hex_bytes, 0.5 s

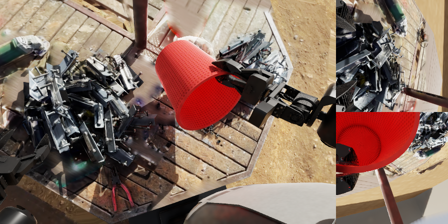R 212 541 287, -68 41 61, 0 -83 56, 12. L -329 662 99, 9 58 81, 99 0 -11, 92. Camera 859, 13 96 25, 99 -13 0

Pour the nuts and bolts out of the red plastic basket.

78196DA93B5C635A17FFF800800800800800800000
